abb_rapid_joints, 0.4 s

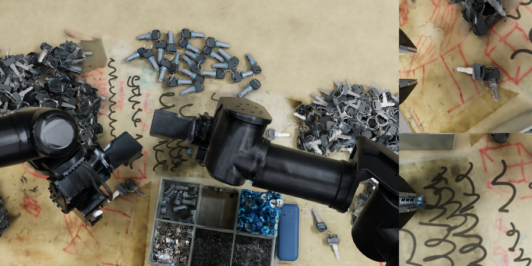R joints -53 -14 79 -92 -19 76 34, 401 25 16, 3 21 -98, 99 -15 0, 12. L joints -83 51 -114 -107 137 68 54, 255 249 71, -20 16 -97, -66 -75 1, 35. Camera 154 14 1073, 26 1 -96, 5 -100 0
T_ROB_R: MoveAbsJ [-52.8,-14.1,79.3,-91.8,-19.1,75.8,34.1], vmax, fine, tool0;
T_ROB_R: g_MoveTo 11.9;
T_ROB_L: MoveAbsJ [-83.3,51.2,-114.0,-107.4,137.1,68.0,54.4], vmax, fine, tool0;
T_ROB_L: g_MoveTo 35.3;

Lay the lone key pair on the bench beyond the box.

T_ROB_R: MoveAbsJ [-55.6,-16.8,77.1,-100.1,-21.3,82.6,35.6], vmax, fine, tool0;
T_ROB_R: g_MoveTo 0.0;
T_ROB_L: MoveAbsJ [-83.4,48.0,-114.0,-105.0,137.9,68.3,54.4], vmax, fine, tool0;
T_ROB_L: g_MoveTo 36.1;
